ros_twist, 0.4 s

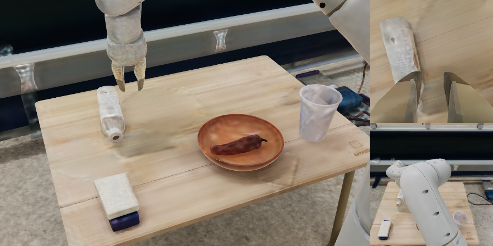R 689 197 115, 16 -5 -99, -33 -94 -1, 44. Camera -232 442 665, 75 -33 -58, -40 -92 0

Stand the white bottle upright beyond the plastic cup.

twist: {linear: {x: 0.018, y: 0.107, z: -0.027}, angular: {x: -0.16, y: -0.58, z: 0.36}}
gripper: {position: 0.090}
